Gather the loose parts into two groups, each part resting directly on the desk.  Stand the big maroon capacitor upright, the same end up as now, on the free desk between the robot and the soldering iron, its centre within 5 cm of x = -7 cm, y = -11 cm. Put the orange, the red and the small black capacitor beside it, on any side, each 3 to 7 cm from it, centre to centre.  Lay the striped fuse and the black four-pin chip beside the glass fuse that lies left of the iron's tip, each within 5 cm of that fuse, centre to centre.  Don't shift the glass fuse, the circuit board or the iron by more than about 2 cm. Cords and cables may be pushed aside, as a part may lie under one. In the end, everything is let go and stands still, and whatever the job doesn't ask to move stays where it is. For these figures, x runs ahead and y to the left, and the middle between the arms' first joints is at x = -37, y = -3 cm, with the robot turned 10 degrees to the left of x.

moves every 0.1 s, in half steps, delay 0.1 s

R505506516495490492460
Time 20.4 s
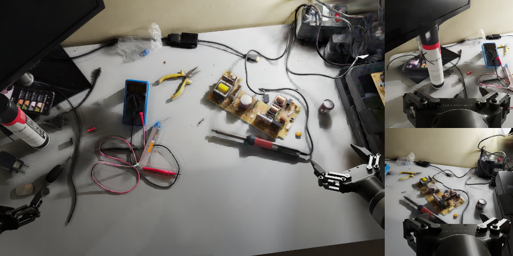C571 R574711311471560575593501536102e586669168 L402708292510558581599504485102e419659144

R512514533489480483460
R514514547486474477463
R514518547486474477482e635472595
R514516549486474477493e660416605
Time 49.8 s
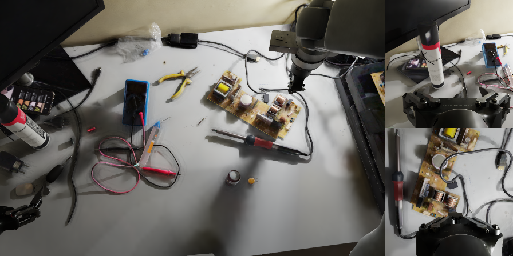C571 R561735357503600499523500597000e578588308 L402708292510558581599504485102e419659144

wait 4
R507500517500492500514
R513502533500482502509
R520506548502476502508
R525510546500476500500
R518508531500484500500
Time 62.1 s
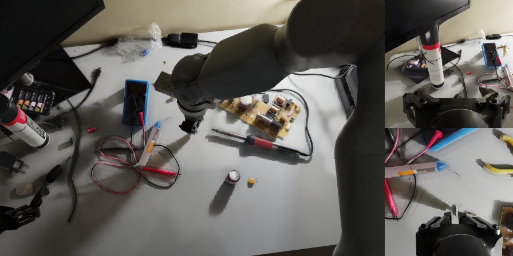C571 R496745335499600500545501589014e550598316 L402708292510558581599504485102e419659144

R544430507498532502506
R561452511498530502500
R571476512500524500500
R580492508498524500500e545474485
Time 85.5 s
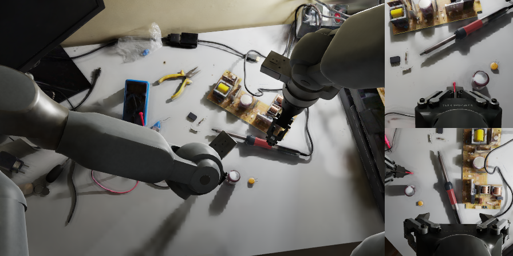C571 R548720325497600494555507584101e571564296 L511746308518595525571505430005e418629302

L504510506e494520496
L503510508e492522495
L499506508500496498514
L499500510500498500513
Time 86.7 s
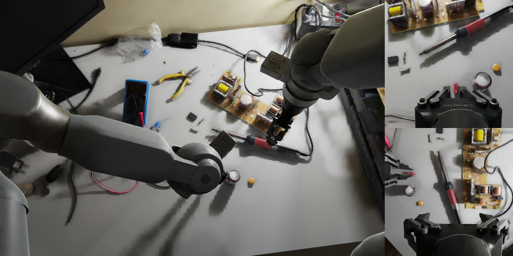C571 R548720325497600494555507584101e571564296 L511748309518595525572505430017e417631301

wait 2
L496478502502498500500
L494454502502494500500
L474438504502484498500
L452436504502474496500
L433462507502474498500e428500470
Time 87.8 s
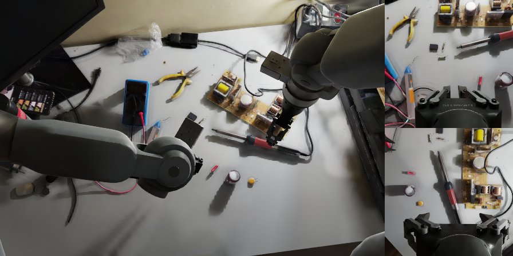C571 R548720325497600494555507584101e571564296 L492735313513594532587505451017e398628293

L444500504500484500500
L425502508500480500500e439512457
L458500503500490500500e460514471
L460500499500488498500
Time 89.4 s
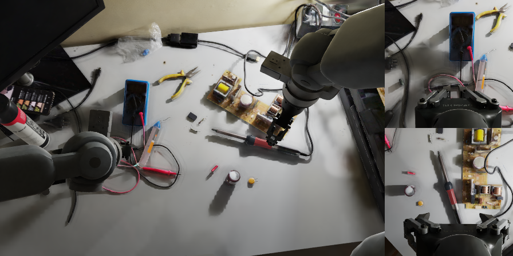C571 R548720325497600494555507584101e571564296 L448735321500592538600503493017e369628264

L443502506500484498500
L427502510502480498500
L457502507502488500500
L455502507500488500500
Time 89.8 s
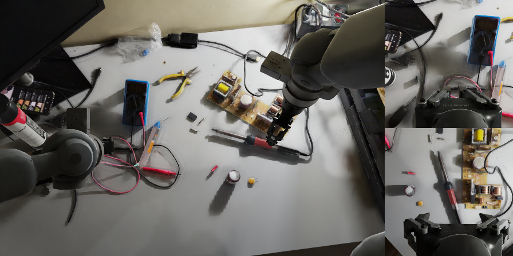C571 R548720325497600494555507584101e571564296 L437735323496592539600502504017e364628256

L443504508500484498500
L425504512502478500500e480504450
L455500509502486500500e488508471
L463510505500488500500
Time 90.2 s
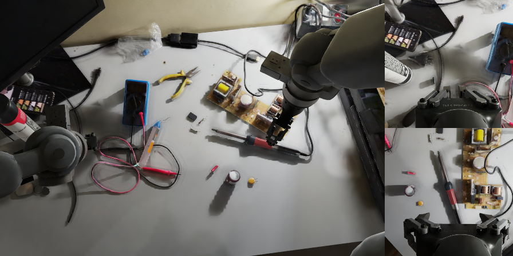C571 R548720325497600494555507584101e571564296 L426735325492592540599501516017e361628250

L463518505500488498500
L460522505500486500500
L466518501500488500500
L476514500500492500500
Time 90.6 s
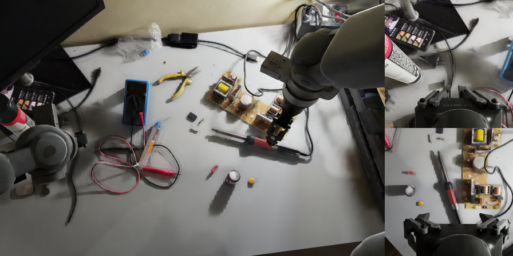C571 R548720325497600494555507584101e571564296 L419738326490591540597500524017e361628247

L482514499500494500500
L488516499500496500500
L490516497498496500500
L490514497498496500500
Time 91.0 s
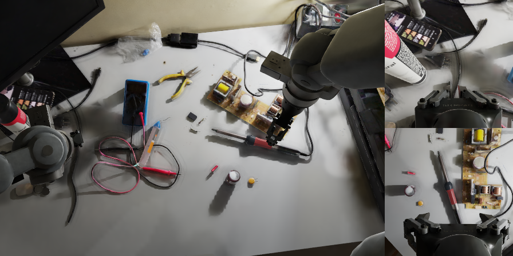C571 R548720325497600494555507584101e571564296 L416741327489591539596500528017e360629247

L492512499500496500500
L494512500
L494512498500496500500
L496508498
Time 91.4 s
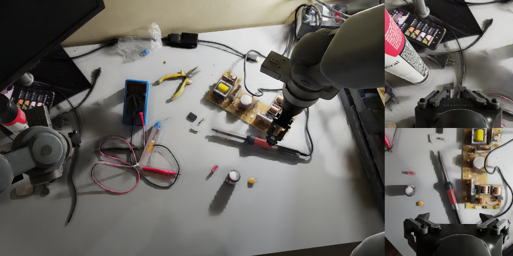C571 R548720325497600494555507584101e571564296 L414742327488591540595500531017e360629247

L500506496
L502504496
L502504496
L502504496
L502504496
L500502496
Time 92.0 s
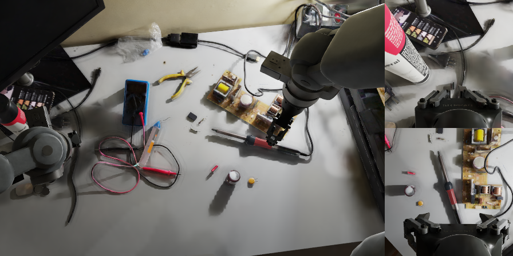C571 R548720325497600494555507584101e571564296 L414743327487591539595500531017e361630247

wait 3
L500510502
L498516504
L498516506
L496512506
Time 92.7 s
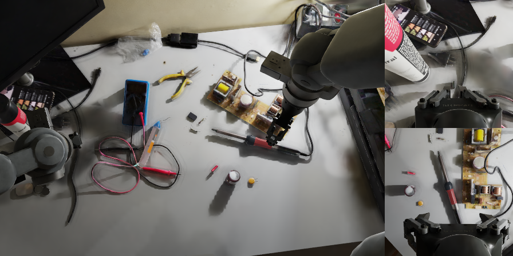C571 R548720325497600494555507584101e571564296 L414745327487591539595500531017e361630248

L500512506
L498512506
L500512506
L498510504
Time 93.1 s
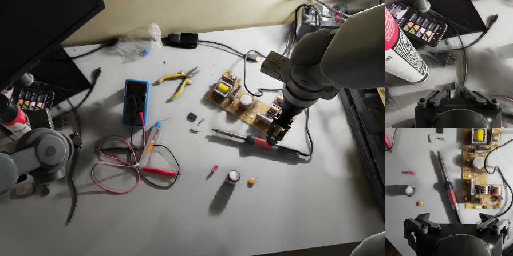C571 R548720325497600494555507584101e571564296 L413748328487591539595500531017e361631249

L500506502500502500483
L500502502500502500483
L502500502500500500490
hold
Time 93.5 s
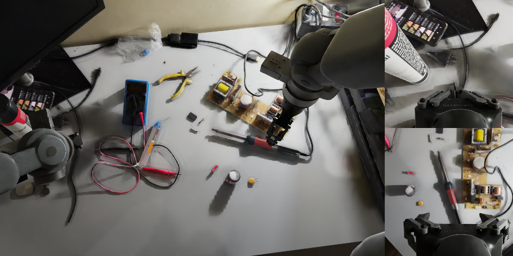C571 R548720325497600494555507584101e571564296 L413748328487591539595500531003e361631249

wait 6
L504478500500502500497
L506456498500504500497
L533434494500514498497
L557430484500524498497
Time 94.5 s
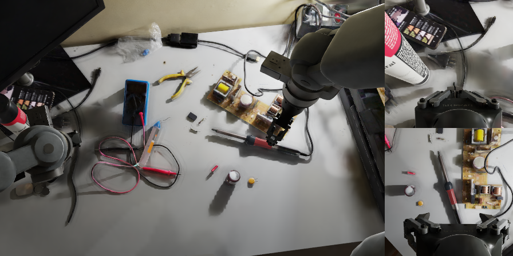C571 R548720325497600494555507584101e571564296 L415742327489592539596500527003e361630248

L574454480502522500497
L574480478502516500497
L578494476500516498497e510526521
L572498475500516500497e512530521
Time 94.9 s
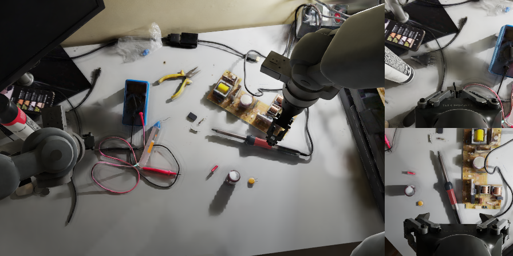C571 R548720325497600494555507584101e571564296 L429735324494591541599500514003e362630250

L576500476500516500497
L576498476500516498497
L574498476500514498497
L572500475500514500497
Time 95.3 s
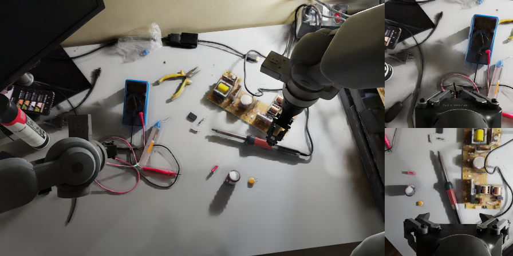C571 R548720325497600494555507584101e571564296 L444735319498591541600500504003e365635256

L574502476500516500497e525534534
L572502475500516500497e526536530
L572500473498516500497
L574498476500516500497
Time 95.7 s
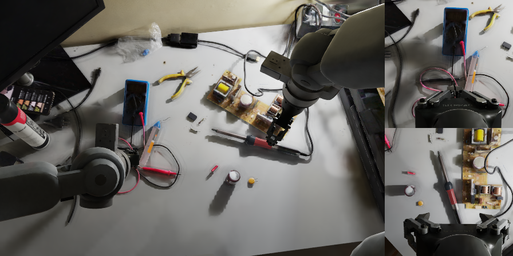C571 R548720325497600494555507584101e571564296 L458736315503591541600500493003e371640264

L572498477500516500497
L572500475500514500497
L570500475500514500497
L570502473500516498497
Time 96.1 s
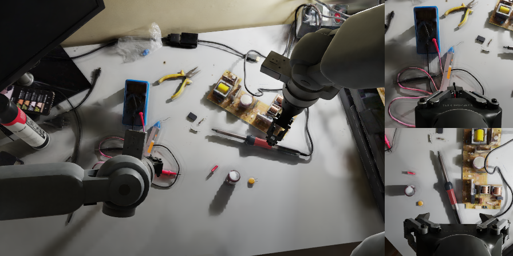C571 R548720325497600494555507584101e571564296 L473736311507591540598500483003e379645273

L570500475500516500497
L568502477500514500497
L570502479500514500497
L566502479500514500497
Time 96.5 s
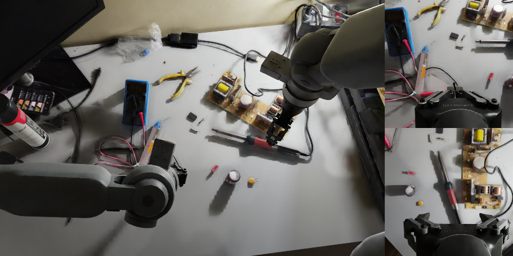C571 R548720325497600494555507584101e571564296 L488736306512591540596500472003e389649280

L568502479500514500497
L564510479500514502497
L564516479500514502497
L556516482500512500497e554502532
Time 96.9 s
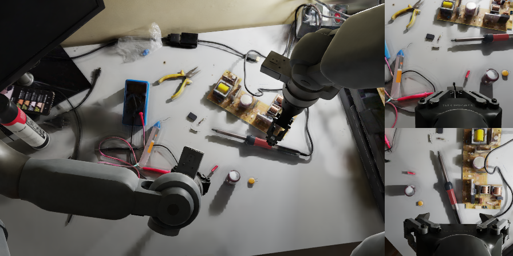C571 R548720325497600494555507584101e571564296 L502737301516591538593500462003e400653287

L535510491500508500497e536488527
L518518497500508502497
L514528499500508502497
L512530497500508500497
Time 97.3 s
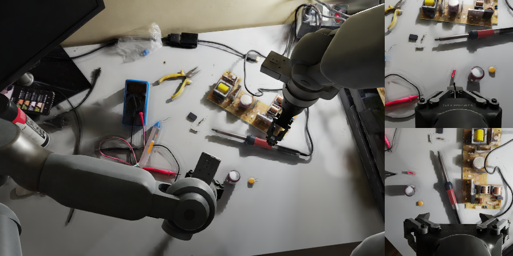C571 R548720325497600494555507584101e571564296 L508741300518591537590500457003e407653290

L508524497500506500497
L506520496500506500497e511492509
L506512498e511488511
L500510502
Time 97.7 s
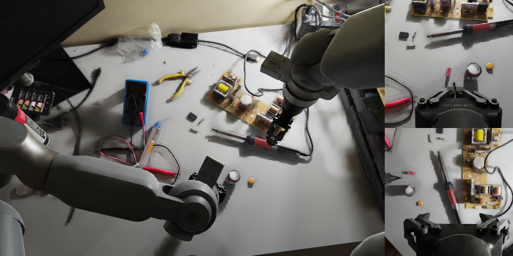C571 R548720325497600494555507584101e571564296 L510745299520591536588500453003e408653291

L500512500
L500514500
L502512500
L500512500
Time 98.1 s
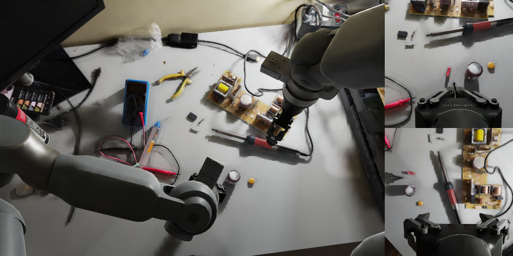C571 R548720325497600494555507584101e571564296 L510747299519591536588500453003e409653291

L500508498500500500514
L500504498500500500513e506494504
L500500500500500500510e506494504
hold
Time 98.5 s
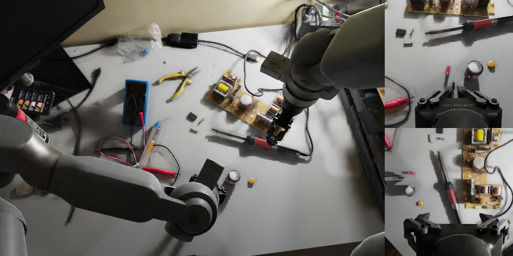C571 R548720325497600494555507584101e571564296 L510748299520591536588500453014e409653292

hold
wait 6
L498478500
L498456500
L490428503500502500540
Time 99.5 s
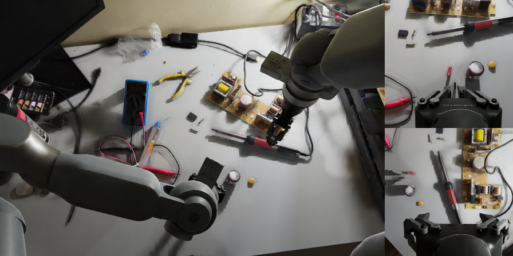C571 R548720325497600494555507584101e571564296 L509744300519591536589500454014e407650292

L478414502500502500540
L451414512502500498540
L433426511500502498540
L433450511500502500540
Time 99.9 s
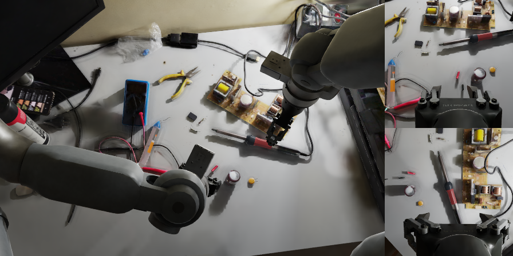C571 R548720325497600494555507584101e571564296 L499729302518592536588500453068e398641290

L451466506500502498533
L462478501500500498518
L470482504500500500507
L484488501
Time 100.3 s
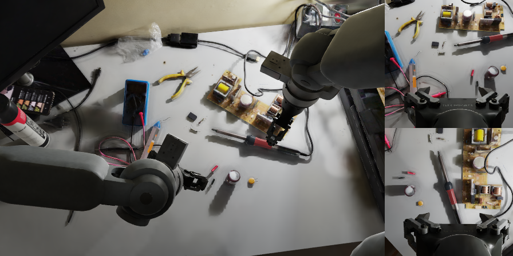C571 R548720325497600494555507584101e571564296 L490723304519591536588500453101e387634284

L486490501
L486492499
L486492501e485478491
L490492499e488480493
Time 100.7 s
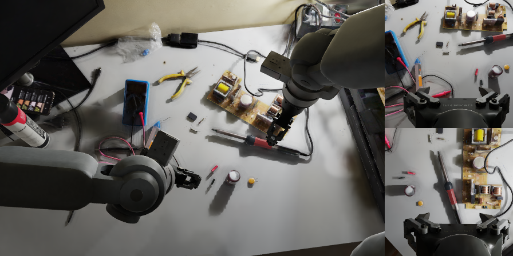C571 R548720325497600494555507584101e571564296 L487722305519591536588500453101e384632282

L488494499
L490496497
L490496499
L492494497
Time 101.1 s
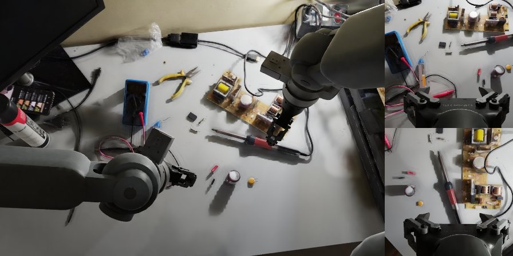C571 R548720325497600494555507584101e571564296 L484720305519591536588500453101e382629280

L494496498
L500500496
L502500496
L502500496
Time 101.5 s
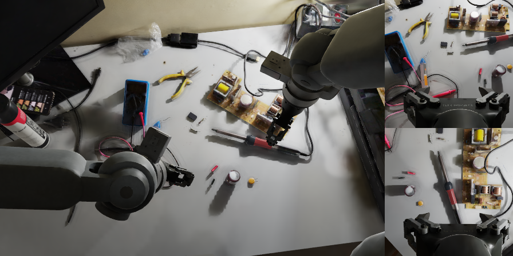C571 R548720325497600494555507584101e571564296 L484720305519591536588500453101e381629279

L502500496
L502500496
hold
hold
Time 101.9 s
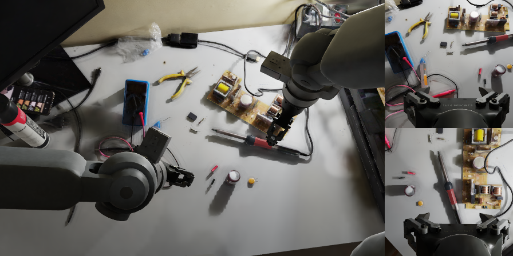C571 R548720325497600494555507584101e571564296 L484720305519591536588500453101e381629279

hold
hold
hold
hold
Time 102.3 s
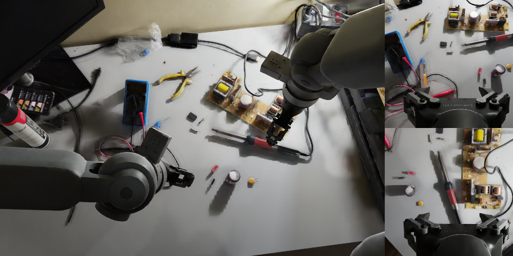C571 R548720325497600494555507584101e571564296 L484720305519591536588500453101e381629279

hold
hold
hold
hold
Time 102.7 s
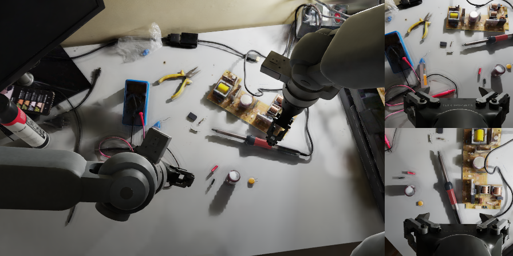C571 R548720325497600494555507584101e571564296 L484720305519591536588500453101e381629279

done
